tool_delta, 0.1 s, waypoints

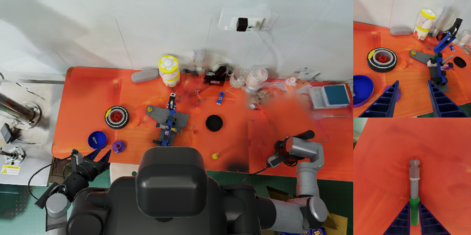R 522 1228 203, -2 100 4, -55 -4 83, 15. L -312 1029 186, 42 36 83, 89 -35 -29, 49. Camera 1244, 0 95 31, 100 0 0

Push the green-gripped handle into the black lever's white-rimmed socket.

R499502469500500500485 L500500500499500499501
